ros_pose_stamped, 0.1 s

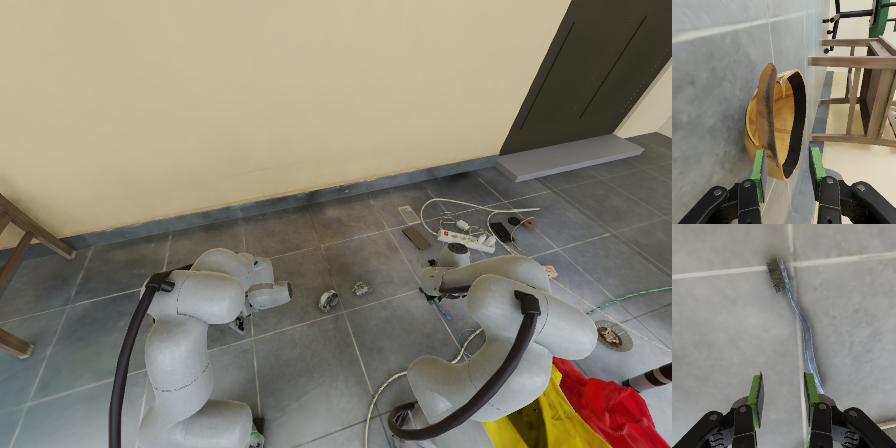R 438 -476 75, -3 -1 -100, 19 -98 0, 40. L 414 457 113, -8 95 -29, -3 29 96, 42. Camera -123 -32 1154, 70 -3 -72, -5 -100 -1
right_pose: {position: {x: 0.4378, y: -0.4763, z: 0.0748}, orientation: {x: 0.995, y: 0.095, z: -0.018, w: 0.002}}
right_gripper: {position: 0.0401}
left_pose: {position: {x: 0.4136, y: 0.4573, z: 0.1130}, orientation: {x: 0.035, y: -0.804, z: -0.593, w: 0.023}}
left_gripper: {position: 0.0421}

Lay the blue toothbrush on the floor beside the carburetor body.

right_pose: {position: {x: 0.4429, y: -0.4886, z: 0.0748}, orientation: {x: 0.991, y: 0.133, z: 0.001, w: -0.001}}
right_gripper: {position: 0.0398}
left_pose: {position: {x: 0.4136, y: 0.4572, z: 0.1129}, orientation: {x: 0.035, y: -0.804, z: -0.593, w: 0.023}}
